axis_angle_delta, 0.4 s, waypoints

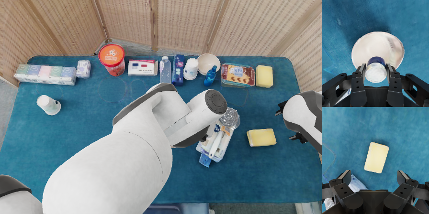R 487 -406 190, 0 0 -100, -89 -45 0, 85. L 444 -11 100, 0 26 -97, -97 24 6, 37. Camera 243 21 854, 36 4 -93, 13 -99 1

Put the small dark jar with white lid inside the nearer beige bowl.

right position: 0.0 0.0 0.1; gripper: 8.5
left position: -0.6 0.1 -0.1; rotation: -0.28 -0.94 0.18 1.0; gripper: 0.0
